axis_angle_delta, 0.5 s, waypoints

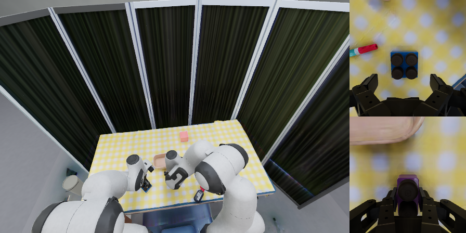R 369 6 26, -1 0 -100, 4 -100 0, 31. L 321 213 98, 0 0 -100, -71 -70 0, 85. Camera -71 -7 1138, 70 -2 -72, -7 -100 -3

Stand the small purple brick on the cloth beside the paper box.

right position: -0.1 -0.2 0.3; rotation: 0.20 -0.98 0.00 0.2; gripper: 5.0
left rotation: 0.28 -0.35 -0.89 0.1; gripper: 8.5
